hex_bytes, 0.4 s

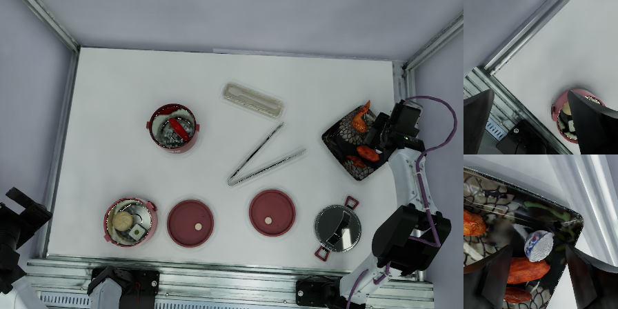R 481 960 240, 40 85 35, 83 -18 -53, 66. L -490 753 2, -43 77 47, 73 0 68, 89. Camera 1009, 0 98 21, 100 0 0

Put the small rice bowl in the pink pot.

7CD7FB84D800800800433800800800800800800000
